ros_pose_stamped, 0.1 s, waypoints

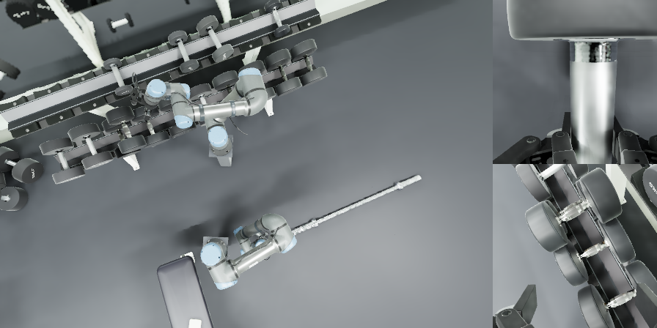R 372 -419 921, 49 -2 -87, -2 -100 2, 88. L -333 283 47, -10 -14 -99, 58 80 -17, 33. Camera -195 158 2266, 1 -21 -98, -100 -3 0
right_pose: {position: {x: 0.3723, y: -0.4190, z: 0.9211}, orientation: {x: 0.968, y: -0.006, z: 0.251, w: 0.010}}
right_gripper: {position: 0.0876}
left_pose: {position: {x: -0.3331, y: 0.2830, z: 0.0472}, orientation: {x: -0.306, y: -0.948, z: 0.082, w: 0.027}}
left_gripper: {position: 0.0332}

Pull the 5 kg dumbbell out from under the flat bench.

right_pose: {position: {x: 0.3723, y: -0.4190, z: 0.9212}, orientation: {x: 0.968, y: -0.006, z: 0.251, w: 0.010}}
left_pose: {position: {x: -0.3322, y: 0.2837, z: 0.0430}, orientation: {x: -0.307, y: -0.948, z: 0.082, w: 0.028}}
left_gripper: {position: 0.0618}
